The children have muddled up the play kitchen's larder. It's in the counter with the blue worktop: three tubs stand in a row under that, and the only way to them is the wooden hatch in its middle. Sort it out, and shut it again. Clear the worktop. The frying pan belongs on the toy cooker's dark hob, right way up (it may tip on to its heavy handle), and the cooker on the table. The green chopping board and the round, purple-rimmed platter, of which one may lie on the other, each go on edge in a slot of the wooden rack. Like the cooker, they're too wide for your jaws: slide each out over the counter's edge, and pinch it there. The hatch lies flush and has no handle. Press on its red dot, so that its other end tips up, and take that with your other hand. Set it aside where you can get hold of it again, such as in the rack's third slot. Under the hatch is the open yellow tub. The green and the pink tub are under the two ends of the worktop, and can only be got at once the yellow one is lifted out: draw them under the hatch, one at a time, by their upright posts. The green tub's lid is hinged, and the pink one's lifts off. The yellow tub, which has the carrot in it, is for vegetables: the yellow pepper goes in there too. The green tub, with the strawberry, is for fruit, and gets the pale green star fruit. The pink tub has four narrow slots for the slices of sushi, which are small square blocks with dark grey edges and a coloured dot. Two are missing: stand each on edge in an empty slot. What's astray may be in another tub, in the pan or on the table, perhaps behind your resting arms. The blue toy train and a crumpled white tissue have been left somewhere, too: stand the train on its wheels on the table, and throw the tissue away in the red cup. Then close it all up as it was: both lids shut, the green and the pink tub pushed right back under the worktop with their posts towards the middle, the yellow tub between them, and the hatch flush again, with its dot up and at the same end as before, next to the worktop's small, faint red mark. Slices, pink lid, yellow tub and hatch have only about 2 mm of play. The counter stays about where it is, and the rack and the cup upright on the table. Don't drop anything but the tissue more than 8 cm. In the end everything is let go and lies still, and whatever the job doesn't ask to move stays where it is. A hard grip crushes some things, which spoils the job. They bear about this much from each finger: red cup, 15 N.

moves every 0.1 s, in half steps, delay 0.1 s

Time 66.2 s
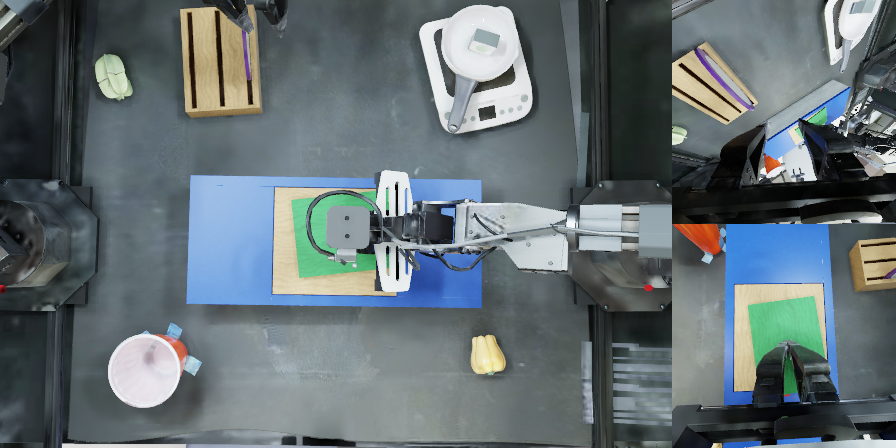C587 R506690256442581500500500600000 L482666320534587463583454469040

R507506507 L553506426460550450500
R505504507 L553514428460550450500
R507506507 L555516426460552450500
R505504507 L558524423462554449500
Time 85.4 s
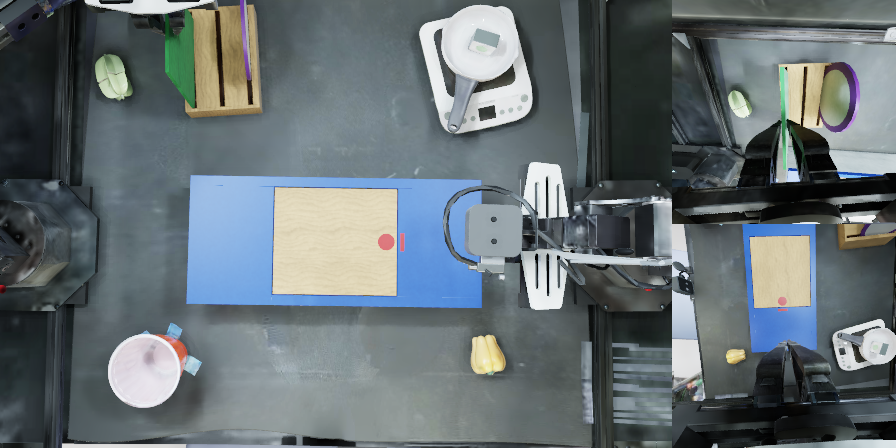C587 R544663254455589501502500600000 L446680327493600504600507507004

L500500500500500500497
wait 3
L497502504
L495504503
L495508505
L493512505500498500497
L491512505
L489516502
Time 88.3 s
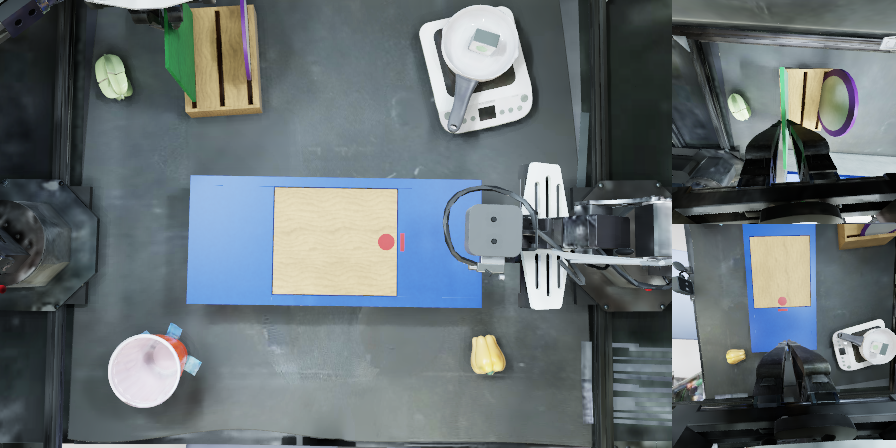C587 R544663254455589501502500600000 L445680329494600506599505509004

L483516503497496504497
L500500500500500500497
L500500500
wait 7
L496502499
L496502497498500502497
L494500497
L494502497
L494502497
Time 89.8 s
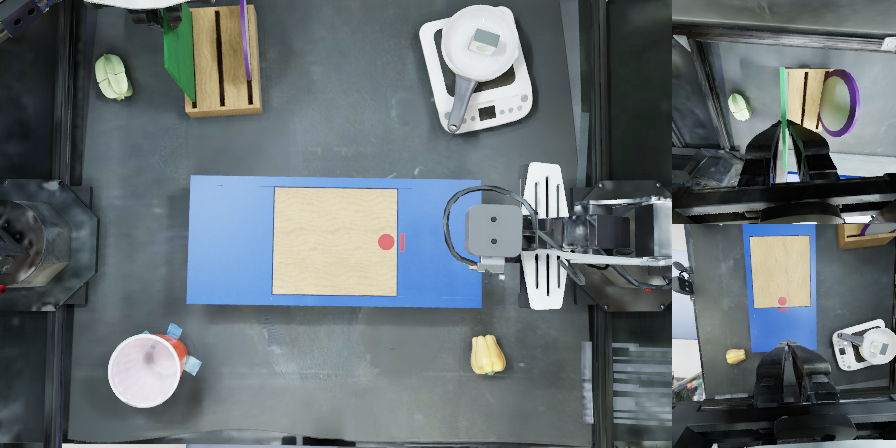C587 R544663254455589501502500600000 L445680329494600506599505509004

L496502497
L497504495497500504497
L496506497
L496508497
L498510498
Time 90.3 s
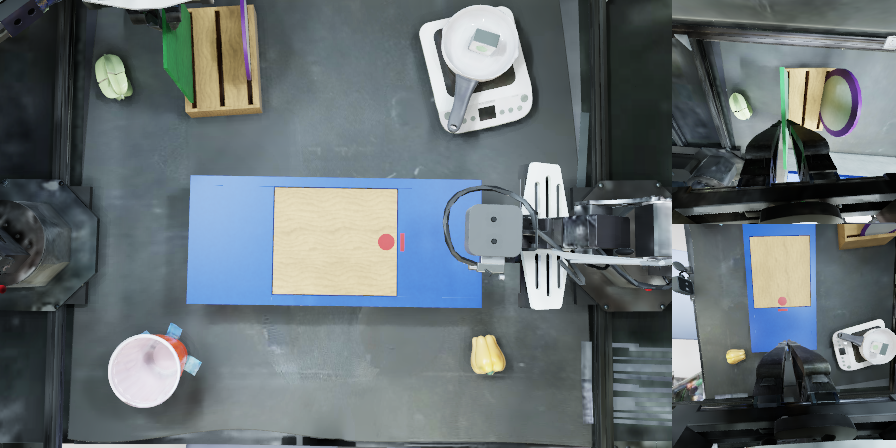C587 R544663254455589501502500600000 L445680329494600505599506509004

L498514498497500504497
L498516500
L498516500
L498518500
L500518500
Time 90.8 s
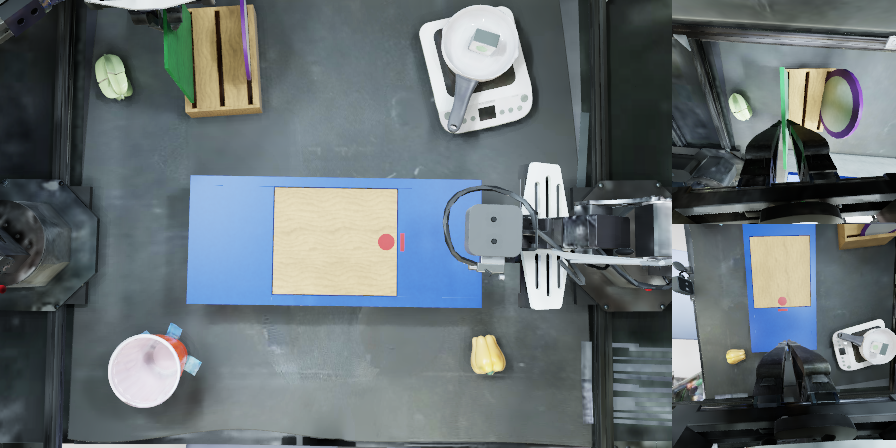C587 R544663254455589501502500600000 L445681329493600505599506509004

L500518500
L500520498497500504497
L496522497499500508497
L499524496501500508497
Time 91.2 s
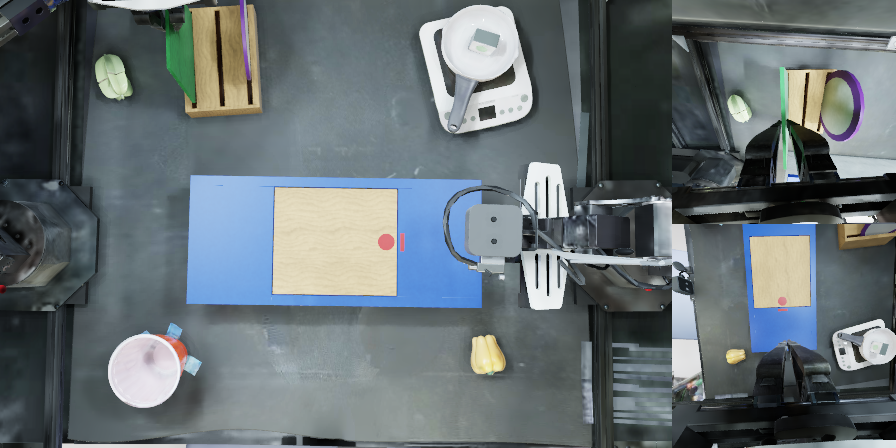C587 R544663254455589501502500600000 L445683330493600505599507509004

L499524496503502509497
L499524494505502507497
L497522491507500505497
L497520491508500503497
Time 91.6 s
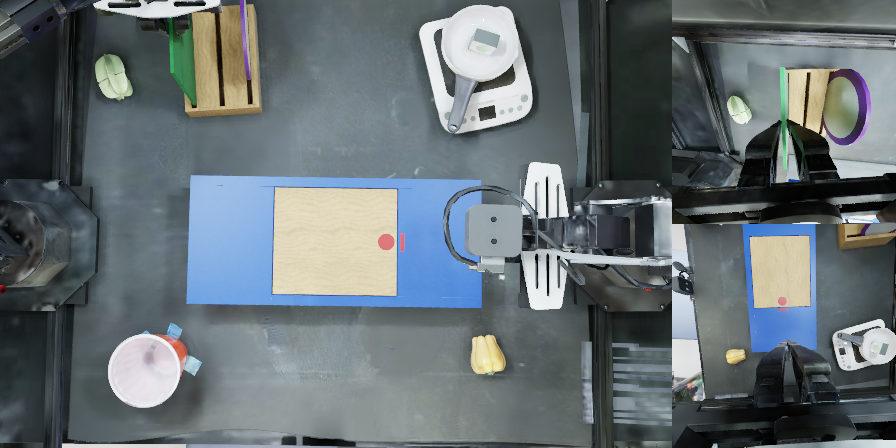C587 R544663254455589501502500600000 L446685329490599508599510508004

L497516491508500501497
L496510489510500502497
L498510489510500502497
L496512489510500502497
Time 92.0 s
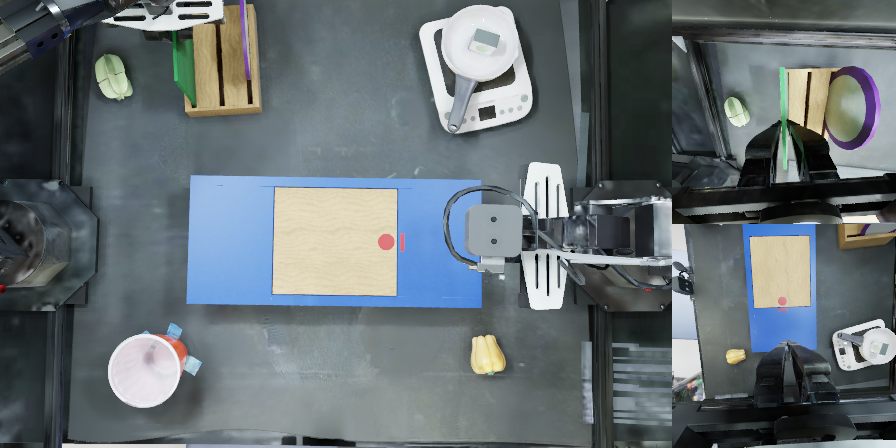C587 R544663254455589501502500600000 L446688328489599513599510509004

L496514489510500504497
L497514491506500503497
L497514495
L495518495
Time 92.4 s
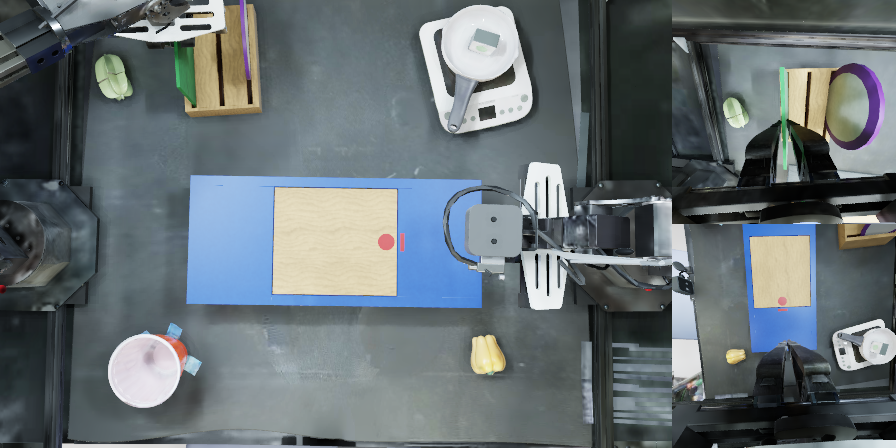C587 R544663254455589501502500600000 L446689327489598518599510509004

L500500500500500500497
hold
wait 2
R470524499 L500502500500500500537
R439548500 L500502500500500500537
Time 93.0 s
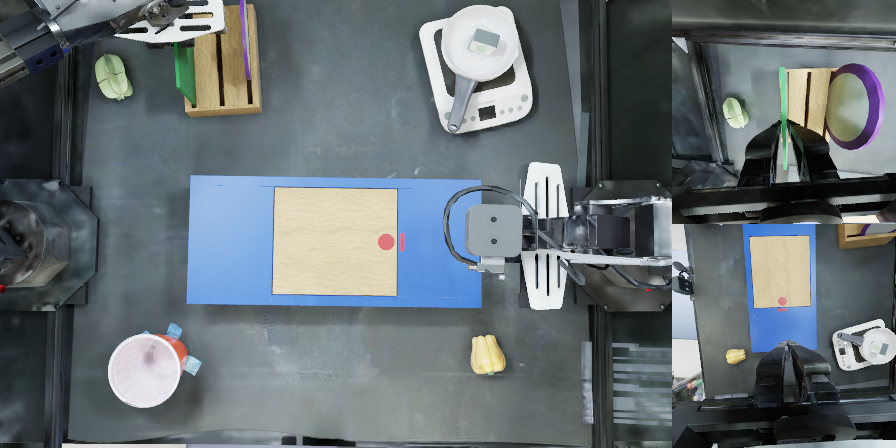C587 R544663254455589501502500600000 L446689327489598518599509509009

R419564498500500498500 L500502500500500500527
R415566498 L500502500500500500507
R412560495500500498500
R407556496
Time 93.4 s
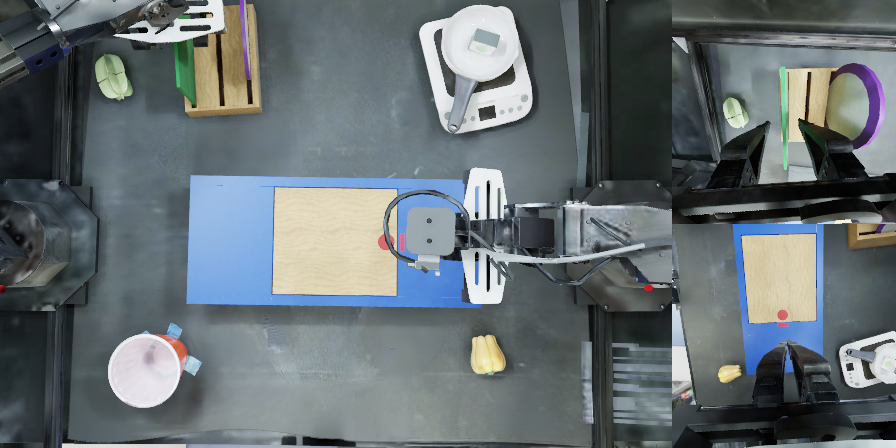C587 R532676254458591501502500600000 L446689327489598518599509509040

R428552496
R446548495
R468536495
R483526495
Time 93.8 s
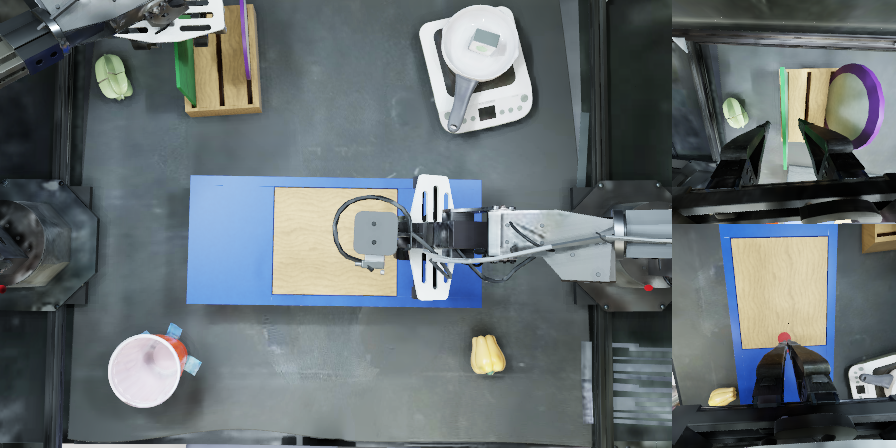C587 R521687255459591501502500600000 L446689327489598519599509509040

R492520497 L500462500
R499522496 L498424500
R501522496 L513406486493506491500
R501520496 L524412470487510480500
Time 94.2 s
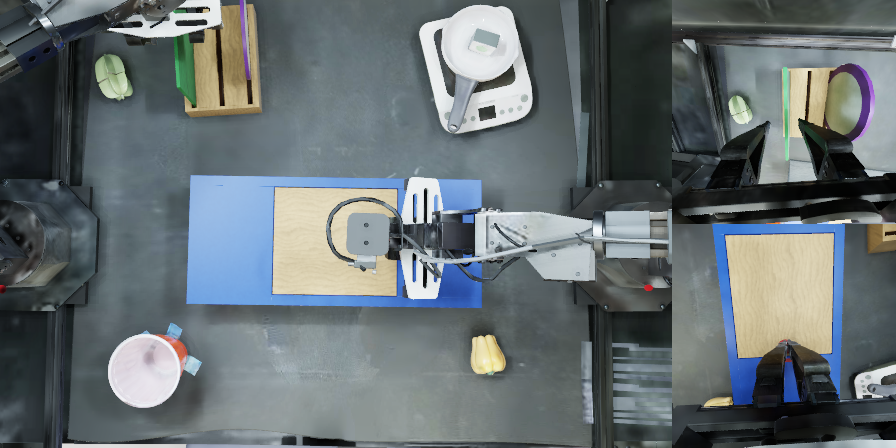C587 R519691255457590501502500600000 L446683326489598517599510508040

R501514496 L547444439474520461500
R501508494 L561468417465530445500
R503506494 L567484404458532438500
R503506494 L566492398456532440500
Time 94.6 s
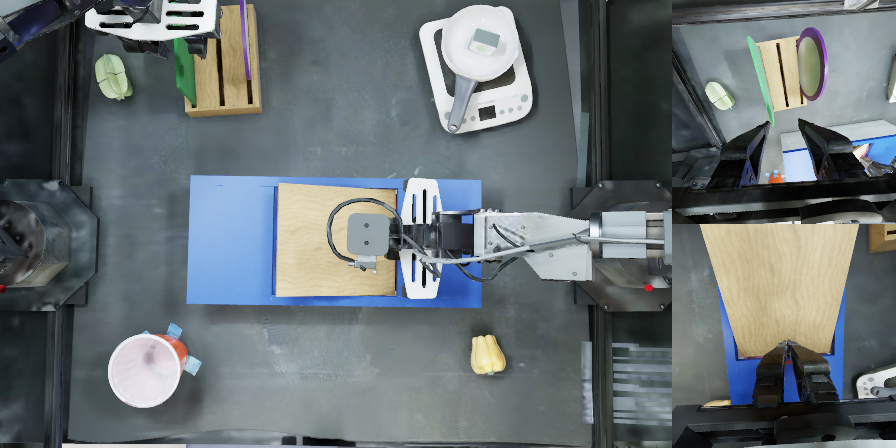C587 R519692255457590501502500600000 L454674314514599500599486492040

R503506494 L569492394454534439495
R501506494 L569492392452534437495
R501506494 L569490394452532437500
R503506494 L571492395450532439500
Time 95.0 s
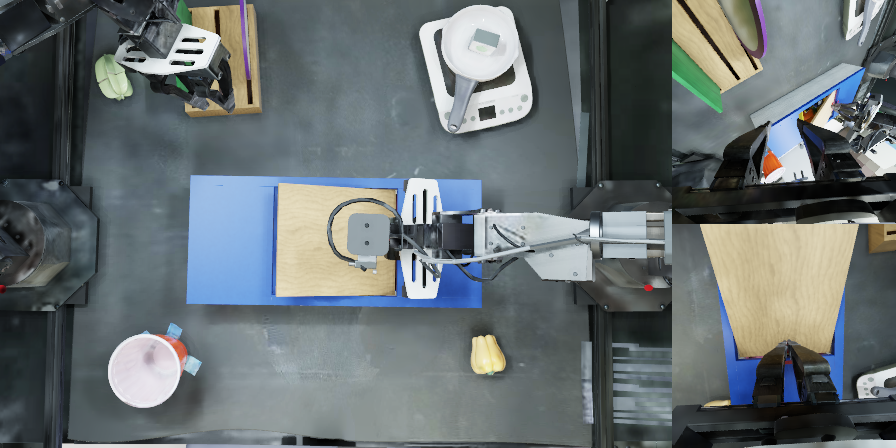C587 R519693255456590501502500600000 L466672296545584468582448478036

R501506496 L568496398447532440500
R503506494 L564498399447534440500
R503506494 L547526425462522459500
R503506494 L529552448477512480500
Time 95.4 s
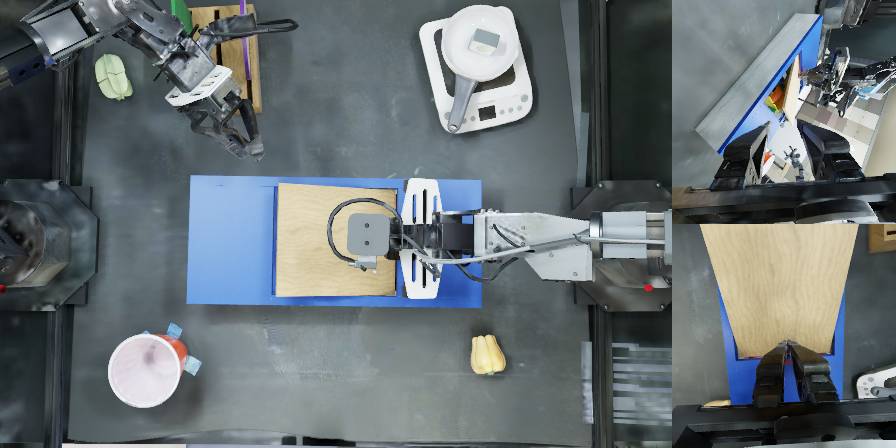C587 R519692255456590501502500600000 L477673280559552438553417481036

R503506496 L514542476487504494500
R503506496 L506520489492500497500
R503506494 L503504492
R503508494 L503500494
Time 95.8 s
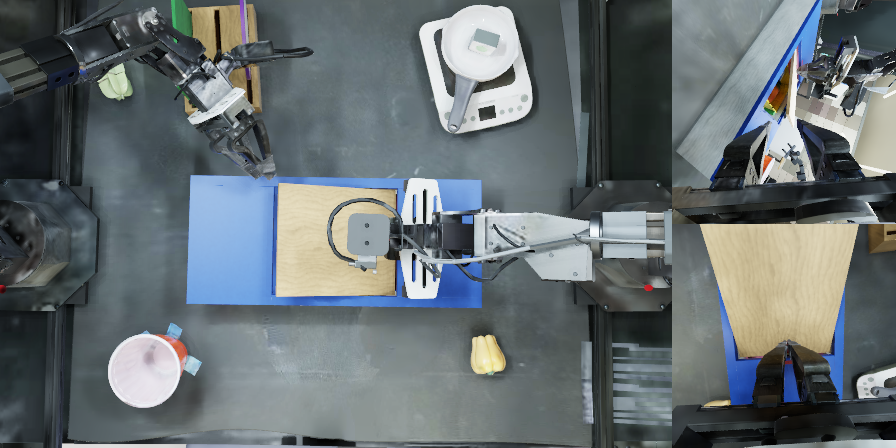C587 R519693255456590501502500600000 L479678276560545433548413485036

R503506494 L501502494
R503506494 L501500494
R503506494 L501500494
R503506494 L501502494
R501506496 L501502494
R503506496 L503500494
R503506494 L501502494
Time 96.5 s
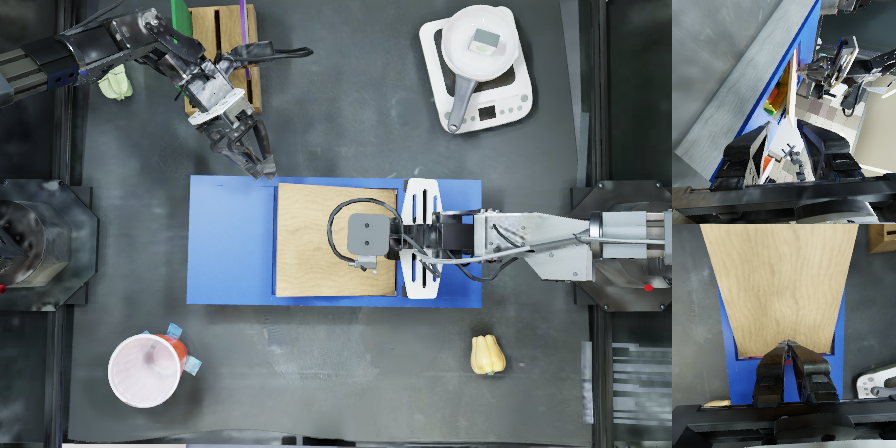C587 R519693255456590501502500600000 L480678276560544433547413486036

R503506496 L501500494
R501506494
R501506494
R501506496 L499500496
R501506494 L499500496
R501506496
R503506494
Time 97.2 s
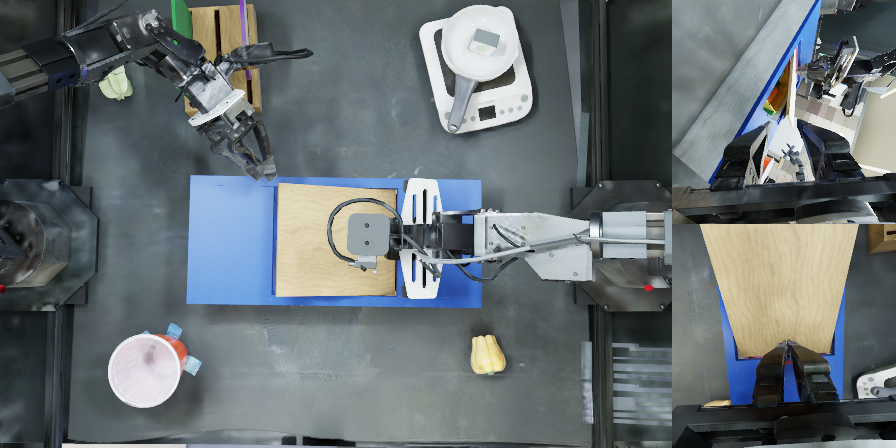C587 R519692255456590501502500600000 L480678276560543433547413486036

R503506496
R503506494
R501506494
R501506496
R503506496
R503506494
R503506496 L512506490
R501506494 L526508478
R503506494 L534512469
R503506494 L536510468
R503506496 L537510472
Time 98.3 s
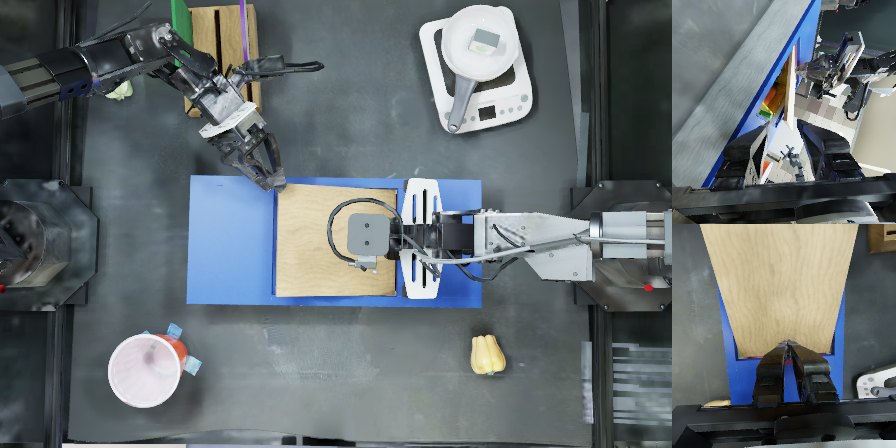C587 R519692255456590501502500600000 L483680271560543432547413486036

R503506496 L539510474
R501506494 L529504487
R503506494 L516498499
R501506496 L511494508502498498465
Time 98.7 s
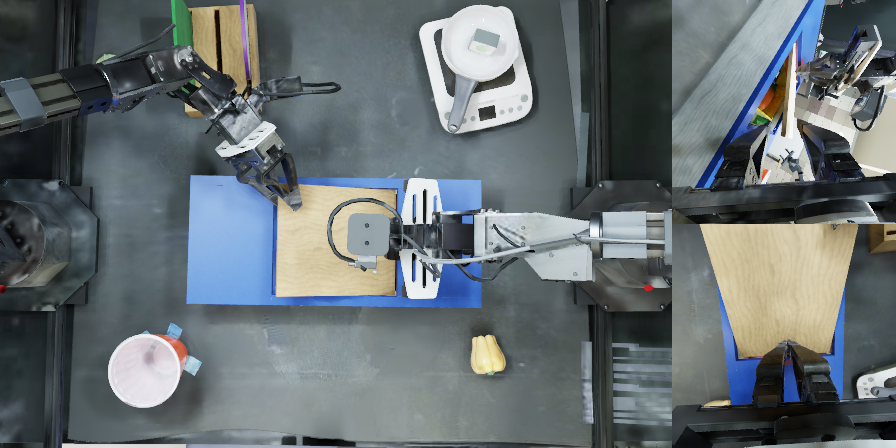C587 R519692255456590501502500600000 L488682266559543432547413486036

R503506494 L508494510502498498465
R503506496 L508494512502498498479
R503508494 L507496509502498500495
R503508496 L507498509502498500495
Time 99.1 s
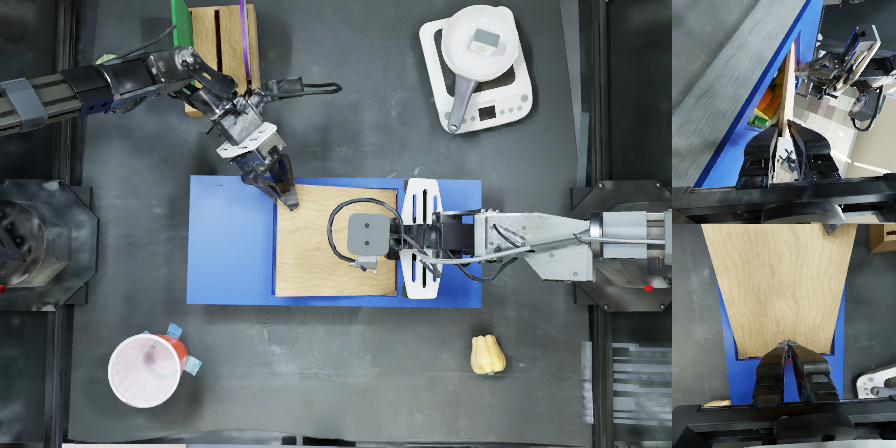C587 R519692255456590501502500600000 L488682266559542432547413487006

R503506494 L506498511502498500495
R503506494 L506498511
R503506494 L507498509
R503506496 L507496509
R503506494 L506498511
R519480495 L506498511
R536456494 L506498511
R536452494 L504498511
R535438496 L496492510
R541432495 L486486508
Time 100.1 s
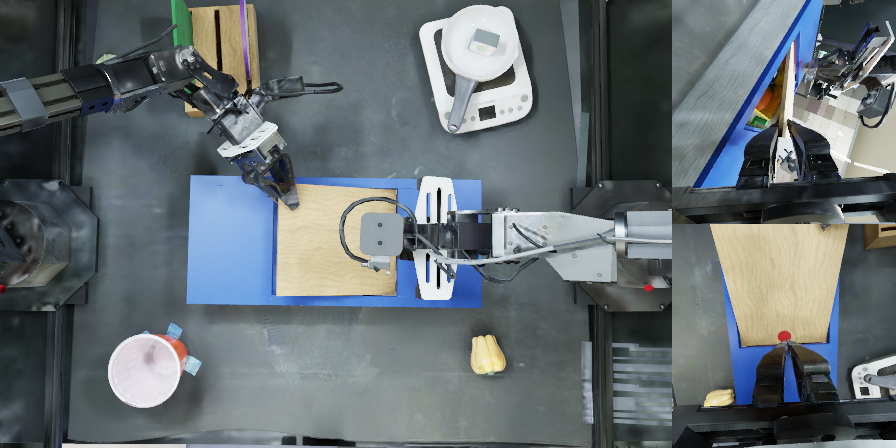C587 R524688254458591501502500600000 L488681266559542432547413487006

R534444494 L486484508
R529454495 L484468509502498488495
R527456497 L485454507501498480495
R521462496 L482442509501498472495
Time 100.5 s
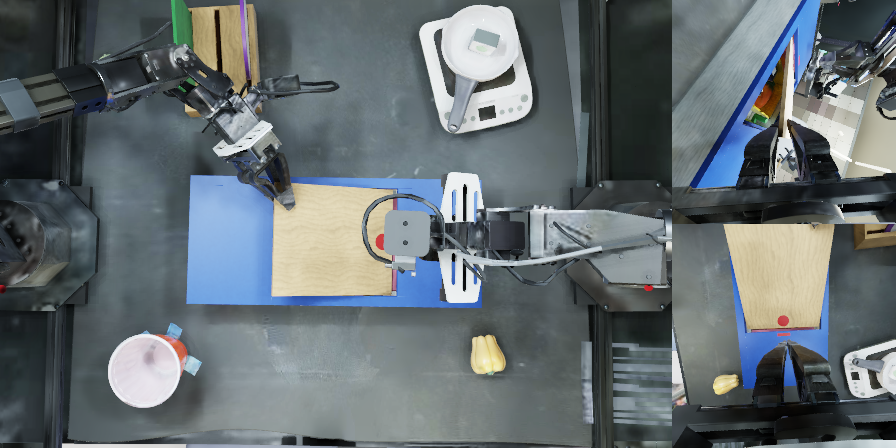C587 R529680254458591501502500600000 L487679266560541432545412486006

R513470496 L483436507500498467495
R505480497 L472436507498496463495
R501484496 L461438505499496461495
R499486496 L446448509498496467495
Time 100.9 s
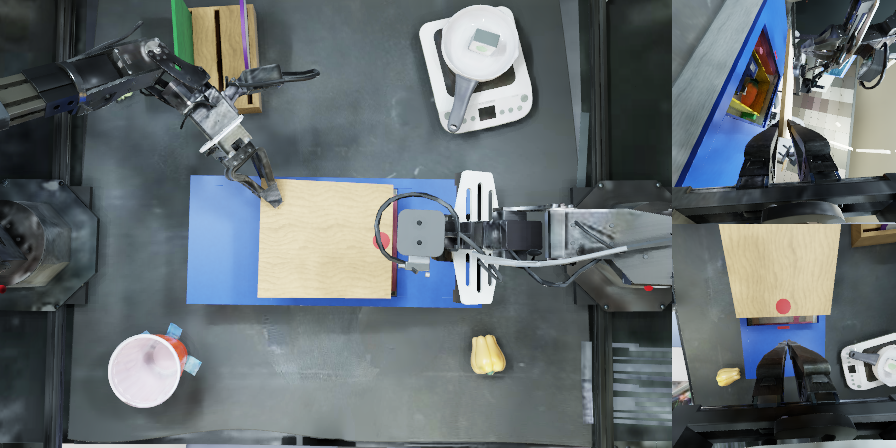C587 R532677254459591501503500600000 L483671266567529431527405486006

R498488498 L432456506499496473495
R476484496499500492537 L422472507499496484495
R454480496499500482537 L418482506499498492495
R450480497499500482527 L428490506
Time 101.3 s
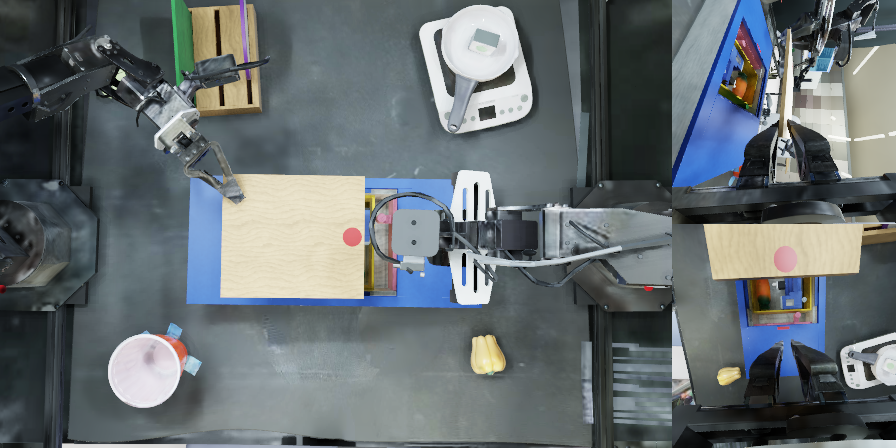C587 R530676254462593501503500600020 L471665267571520432514402486006

R454488496498498486530 L426494503
R458494497498498487524 L420496502
R464494498500500490512 L428498504
R476504496 L427498502
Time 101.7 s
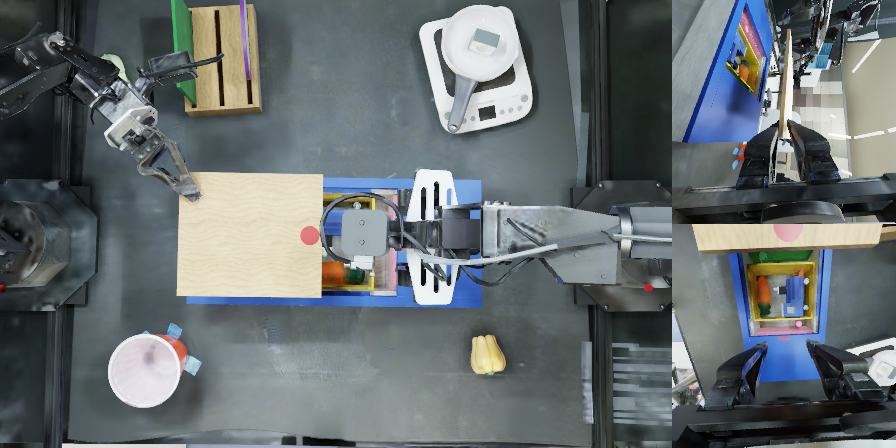C587 R523677254473596501502500600059 L459664267571520432514402486006

R489514496 L423498499
R492514499 L427498502
R497508495 L439504502
L449512499
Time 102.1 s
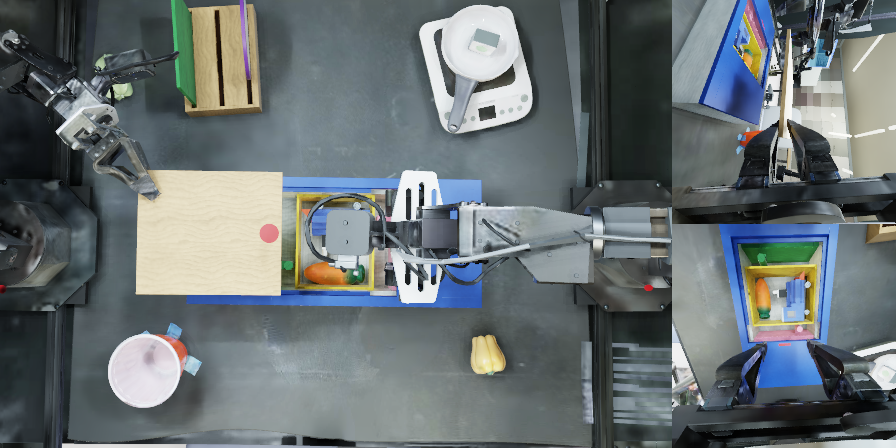C587 R521679254475597501502500600059 L446664268571520432513402485006

R501496496 L460514499
R500496498 L472510499
R501496496 L484514499
R500496498 L492518499
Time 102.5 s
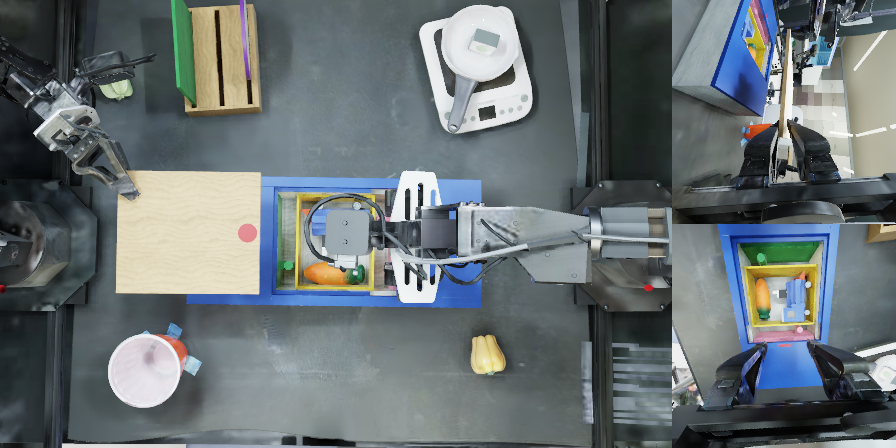C587 R521680254475597501503500600059 L440667268571520432513402484006

R500496498 L494520499
R501496496 L496520499
R500496498 L496520501
R502496498 L498518502
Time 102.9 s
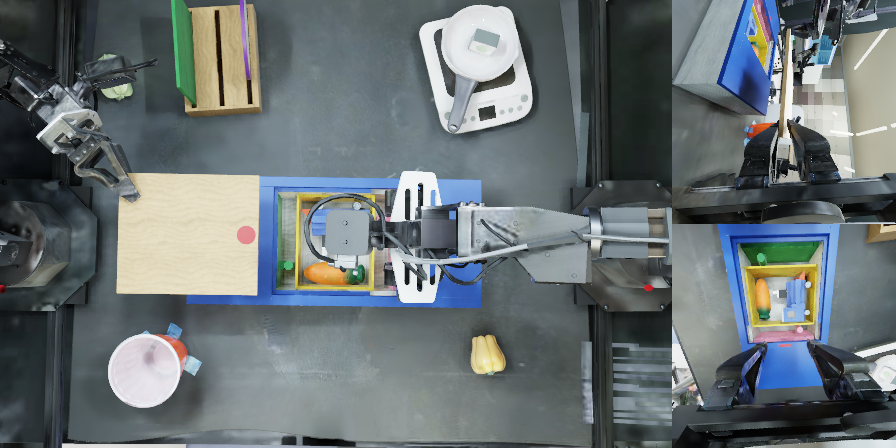C587 R521680254475597501503500600059 L440670268571520432513402484006

R500496498 L496516499
R500496498 L496512499
R501496496 L496506501
R500494498 L498504502
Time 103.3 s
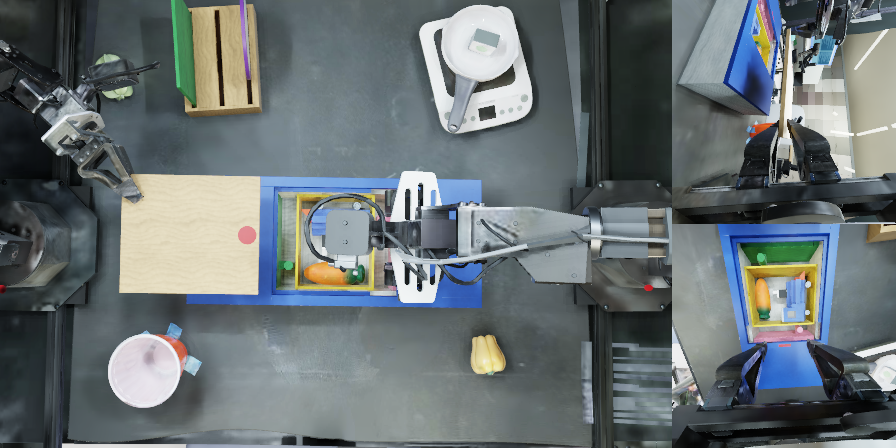C587 R521680254475597501503500600059 L440672268571520432513402484006

R502496498
R500494498
R500494498
R500494498
R500494498
R500494498
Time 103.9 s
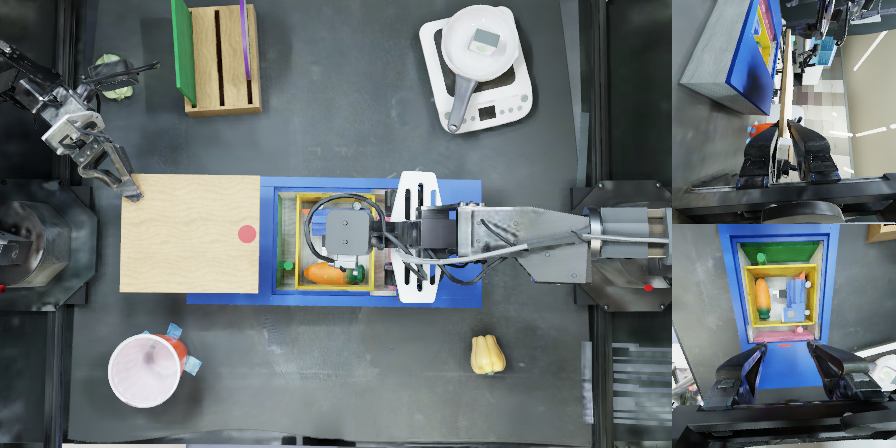C587 R521680254475597501503500600059 L439672268571520432513402485006

R500494498
R500494498
R500496498
R503496496
R500494498
R501494496
R500494498
R500494498
R500494498
R500494498
R500496498
R501494496
R500494498
R500494498
R500494498
R500494498
R494498499504486499495 L501522496
R488500500509470495495 L499546494
R480502499513462494500 L499564492
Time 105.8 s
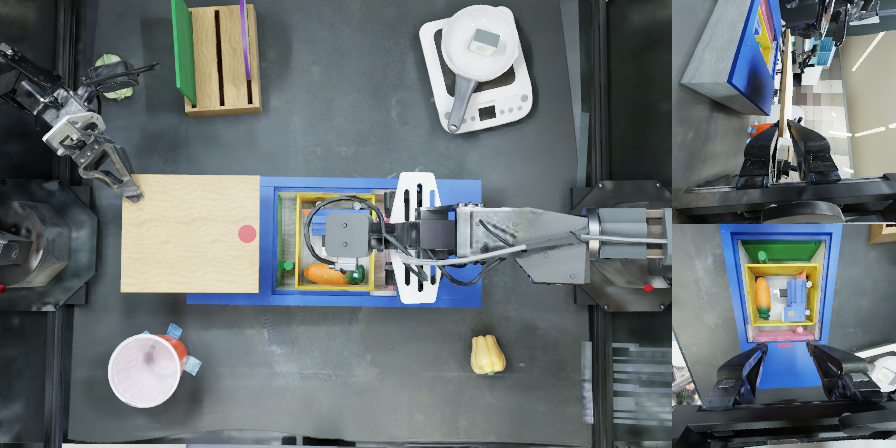C587 R521681254476597501498498600056 L439674268571519433513402486006

R476498498515460495500 L498568489
R476498500515460493494 L497558491
R476496500513460494494 L497548491
R476496500513460494500 L497540491
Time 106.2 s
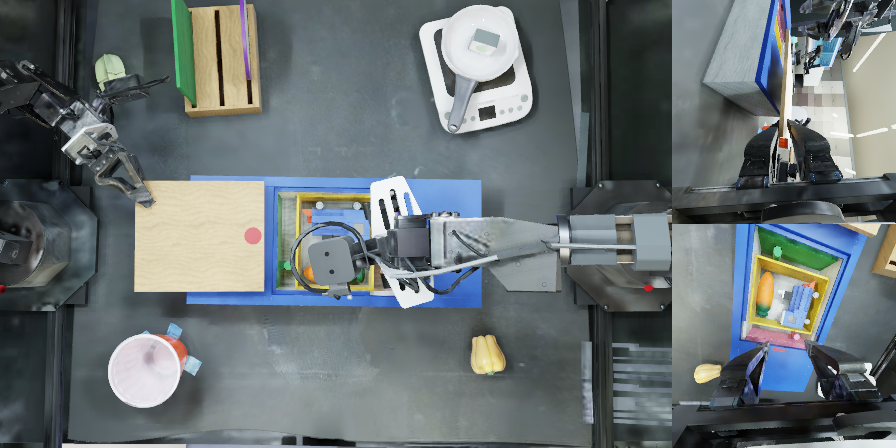C587 R518682255481598504473490596051 L439685267572519433513402486006

R473498501513460494500 L497534493
R474498500512460492495 L497522495
R476498500512460492495 L497512493
R478498500512462492500 L497508495500502502514
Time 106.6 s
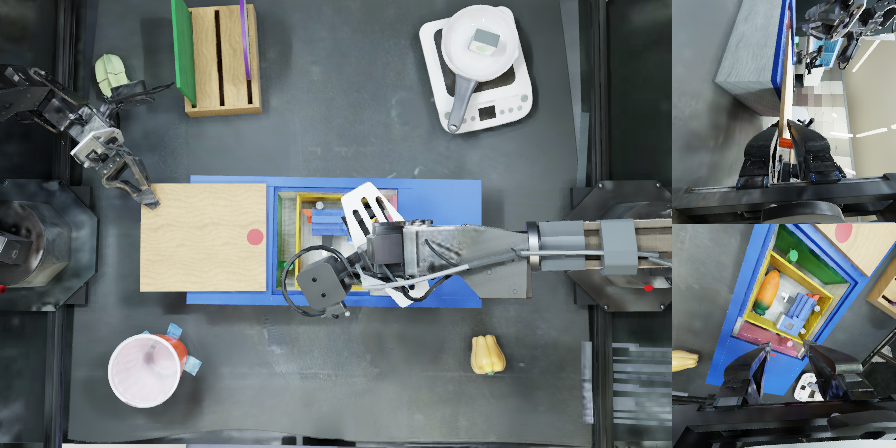C587 R515684255485599508449486585046 L439689267572518433512402487006

R476498498512460492500 L497506495500502502505
R476498498512460492494 L497504495
R476498500512462492494 L497502495
R476496500512462492500 L497502495502504502510
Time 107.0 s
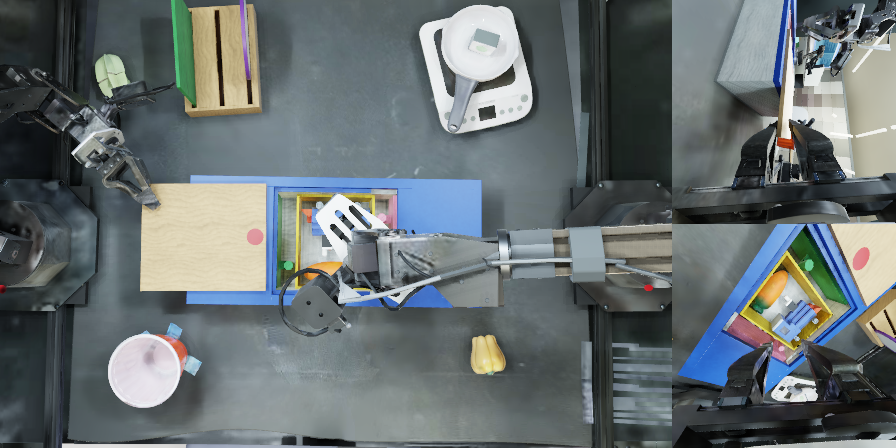C587 R511686256490599512429484569041 L439690267572518433513402487010

R476498500510462492500 L497502495502504502510
R476498498510460492494 L497502495502504502506
R476498498510462492494 L497502495
R478498496510462490500 L497502495
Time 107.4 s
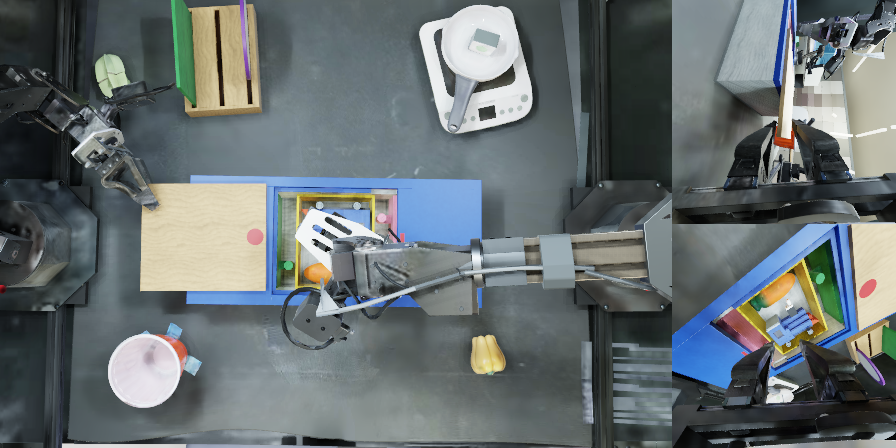C587 R508688256493598516414486548035 L439690267572518433513402487020

R478498496510462490500 L497502495
R480498497510460490494 L499502496502502502510
R480498497508460489494 L497502495502502502510
R482498499508462487500 L498502498502502502506
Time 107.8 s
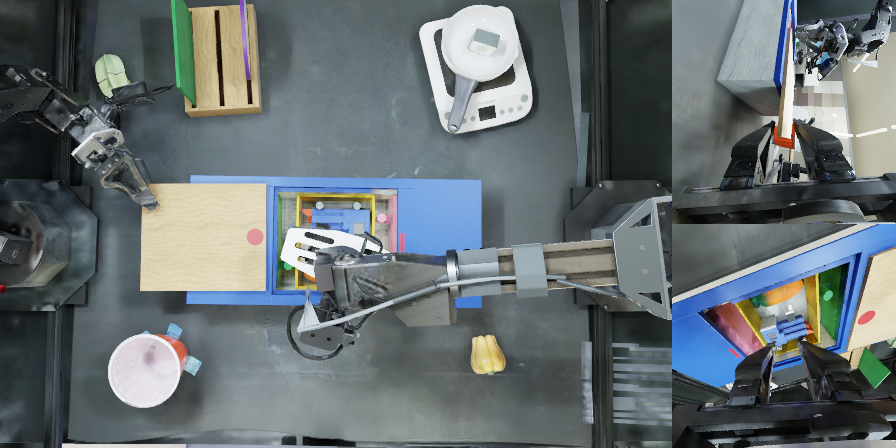C587 R505690256497598521404492525030 L439690267572518433513402487027

R484498497508464487500 L499500496
R480520497508470491500 L499500496
R479544494505476493500 L499500496
R484532497503486496500 L499500496
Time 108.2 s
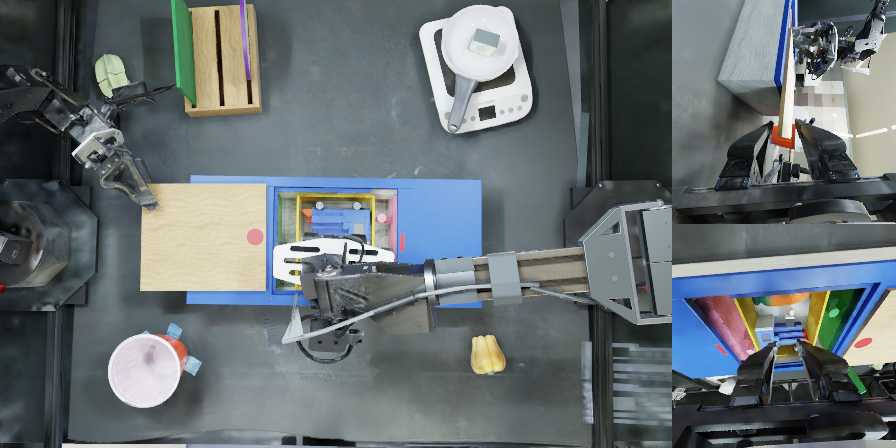C587 R502695256501597525400500505028 L439690267572519433513402487030

R490506498500492502500 L499500496
R492488497 L480498513
R494486499 L464496530
R498486500 L456490545
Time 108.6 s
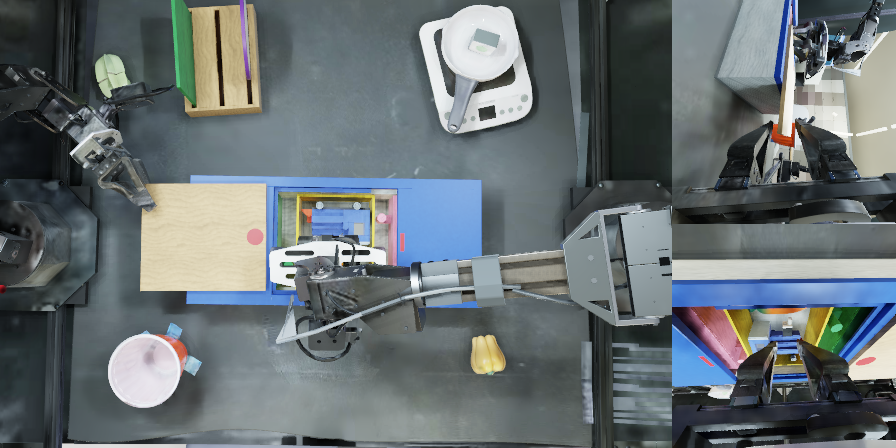C587 R501699256501597525400500501028 L437690267571519432513402487030

R500486500 L456484545
R498484500 L471458529
R498484500 L485440516
R500486500 L495436507
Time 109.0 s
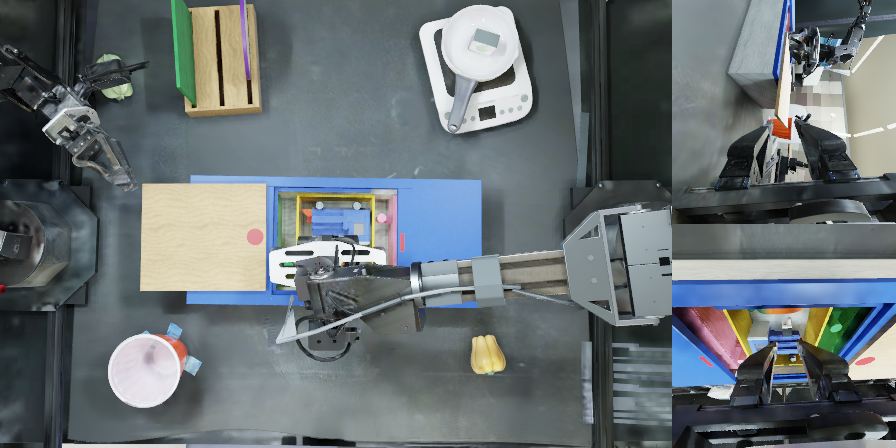C587 R501699256500597525400500500028 L431685273571518433514402488030

R500486500 L497460506
R498484500 L499466506
R500486500 L499468506
R500486500 L501466508
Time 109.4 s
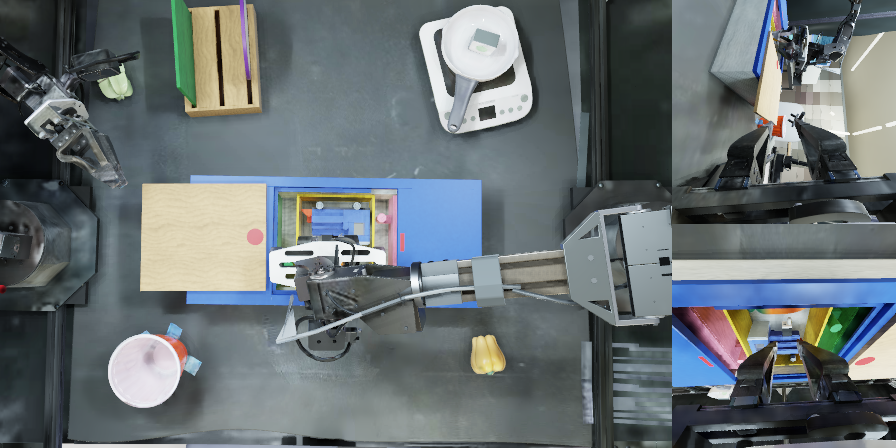C587 R501699256500597525400500500028 L431677273571518432514402487030

R500486500 L501470508
R500484500 L501476506
R500486500 L501480506
R500486500 L501480506
